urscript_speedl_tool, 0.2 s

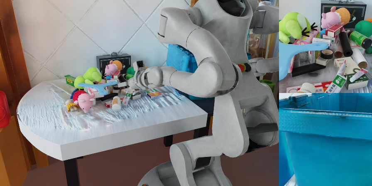R 435 393 1305, -36 34 87, 92 1 39, 119. L -48 416 1149, -34 40 85, 92 -3 38, 119. Camera 611, 0 38 93, 100 -1 0

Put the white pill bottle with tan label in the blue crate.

speedl(in_tool([0.000, 0.000, 0.000, 0.00, 0.00, 0.00]), a=5) # right
rq_move(3) # right
speedl(in_tool([-0.046, -0.041, 0.024, -0.07, -0.15, 0.12]), a=5) # left
rq_move(30) # left
